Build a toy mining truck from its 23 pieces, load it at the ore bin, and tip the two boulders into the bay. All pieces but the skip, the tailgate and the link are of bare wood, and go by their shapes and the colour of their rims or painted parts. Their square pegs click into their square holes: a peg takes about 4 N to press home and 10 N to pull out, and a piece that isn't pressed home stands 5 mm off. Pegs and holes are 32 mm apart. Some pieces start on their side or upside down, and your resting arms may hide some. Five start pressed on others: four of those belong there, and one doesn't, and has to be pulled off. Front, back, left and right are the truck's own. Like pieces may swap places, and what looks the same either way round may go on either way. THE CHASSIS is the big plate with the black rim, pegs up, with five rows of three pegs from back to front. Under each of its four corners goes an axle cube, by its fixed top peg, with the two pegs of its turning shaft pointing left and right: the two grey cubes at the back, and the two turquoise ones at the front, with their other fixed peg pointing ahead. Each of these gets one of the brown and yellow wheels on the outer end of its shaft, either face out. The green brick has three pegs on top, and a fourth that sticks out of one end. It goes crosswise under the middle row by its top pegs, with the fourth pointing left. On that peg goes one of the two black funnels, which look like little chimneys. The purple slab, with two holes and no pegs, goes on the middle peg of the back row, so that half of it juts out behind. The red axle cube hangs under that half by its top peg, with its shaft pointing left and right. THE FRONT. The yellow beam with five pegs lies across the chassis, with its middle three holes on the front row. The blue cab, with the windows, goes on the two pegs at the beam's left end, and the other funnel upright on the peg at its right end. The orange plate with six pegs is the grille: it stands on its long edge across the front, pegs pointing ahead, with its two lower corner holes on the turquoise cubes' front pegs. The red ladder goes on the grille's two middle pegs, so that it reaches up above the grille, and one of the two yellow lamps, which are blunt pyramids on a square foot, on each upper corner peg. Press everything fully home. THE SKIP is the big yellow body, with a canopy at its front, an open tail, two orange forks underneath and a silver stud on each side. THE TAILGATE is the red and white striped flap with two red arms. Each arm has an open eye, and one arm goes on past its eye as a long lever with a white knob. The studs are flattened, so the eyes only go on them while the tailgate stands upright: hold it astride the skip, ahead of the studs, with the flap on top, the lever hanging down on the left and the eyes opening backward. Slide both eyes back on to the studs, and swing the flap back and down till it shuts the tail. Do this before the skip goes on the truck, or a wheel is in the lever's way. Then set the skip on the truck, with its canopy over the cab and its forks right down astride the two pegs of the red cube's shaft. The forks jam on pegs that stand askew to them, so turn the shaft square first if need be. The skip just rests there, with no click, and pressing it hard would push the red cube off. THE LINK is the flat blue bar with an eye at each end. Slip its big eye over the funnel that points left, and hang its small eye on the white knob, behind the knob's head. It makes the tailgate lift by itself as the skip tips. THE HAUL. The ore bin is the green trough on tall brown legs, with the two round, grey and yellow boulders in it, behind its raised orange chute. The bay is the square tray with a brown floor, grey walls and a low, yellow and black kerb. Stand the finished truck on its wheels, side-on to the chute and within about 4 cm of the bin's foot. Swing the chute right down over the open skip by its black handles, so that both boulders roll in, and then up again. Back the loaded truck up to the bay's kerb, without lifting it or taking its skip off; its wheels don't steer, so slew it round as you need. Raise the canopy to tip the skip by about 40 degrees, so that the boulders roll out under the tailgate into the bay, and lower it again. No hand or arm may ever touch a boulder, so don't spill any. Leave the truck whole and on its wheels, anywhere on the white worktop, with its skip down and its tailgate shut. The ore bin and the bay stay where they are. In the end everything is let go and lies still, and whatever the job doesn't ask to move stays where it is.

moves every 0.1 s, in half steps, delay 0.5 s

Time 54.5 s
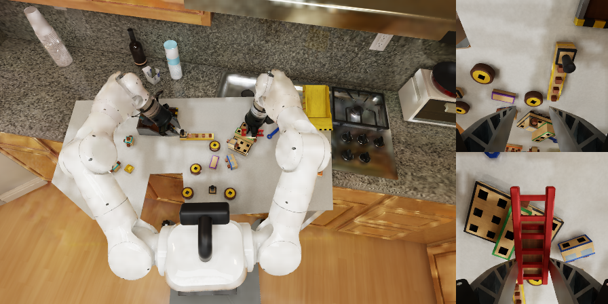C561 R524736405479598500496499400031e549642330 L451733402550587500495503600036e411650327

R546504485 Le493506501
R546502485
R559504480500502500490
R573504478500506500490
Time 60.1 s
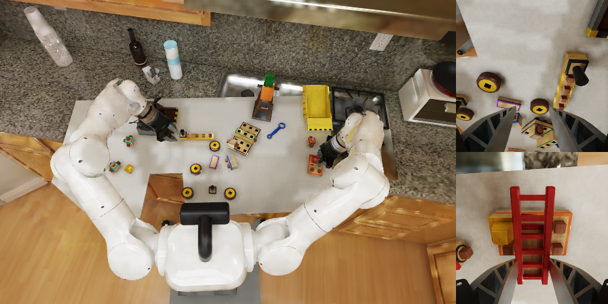C561 R600753382479598506479501402031e584650314 L449736399550587500495503600036e407650325

R501504498
hold
hold
R500502500
hold
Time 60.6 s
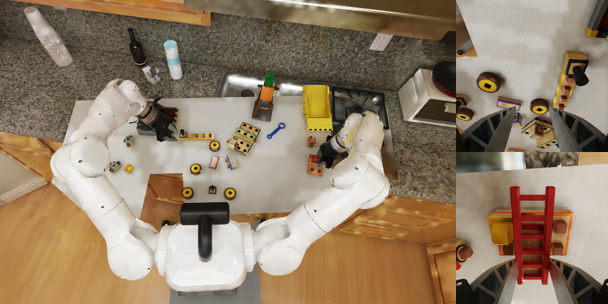C561 R599753382479597506479501402031e584650314 L449736399550587500495503600036e407650325

R499502497
hold
R501502498
R502506501
R501510503
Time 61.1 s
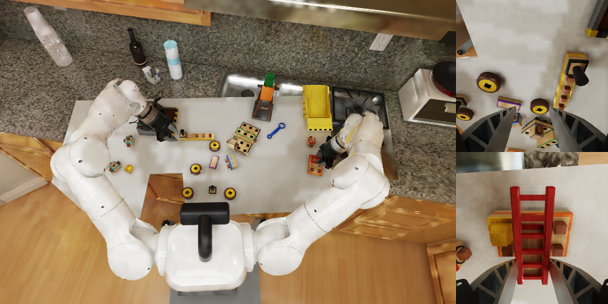C561 R600754382479598506479501402031e584650314 L449736399550587500495503600036e407650325

R499508502
R498508504
R499512506
R498510504
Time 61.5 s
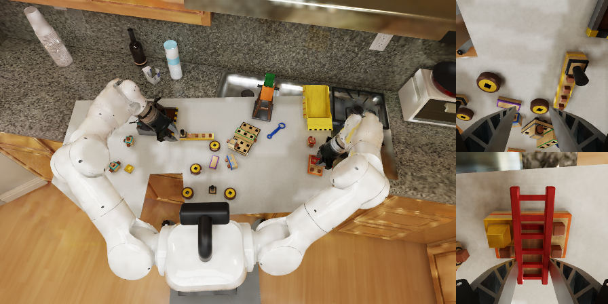C561 R600754382479598505479501402031e584650314 L449736399550587500495503600036e407650325

R499506502
R499504502
R499504502
hold
